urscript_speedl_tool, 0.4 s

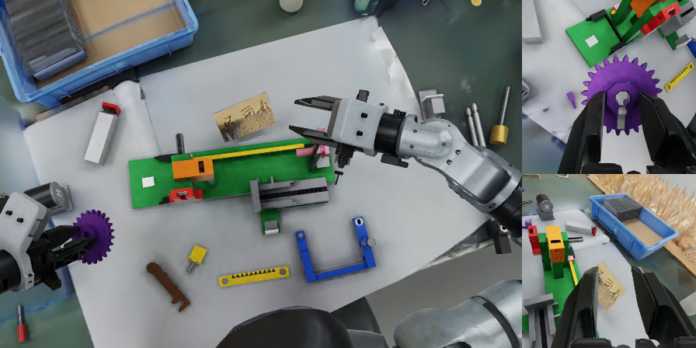R 52 605 185, -89 34 30, 24 -22 95, 27. L -248 668 30, 53 76 39, 82 -33 -47, 28. Camera 824, 0 98 18, 100 0 0

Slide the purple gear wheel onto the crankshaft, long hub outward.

speedl(in_tool([0.021, -0.017, 0.007, 0.11, 0.04, -0.18]), a=5) # right
rq_move(173) # right
speedl(in_tool([0.032, 0.050, 0.006, -0.21, 0.08, 0.03]), a=5) # left
rq_move(255) # left
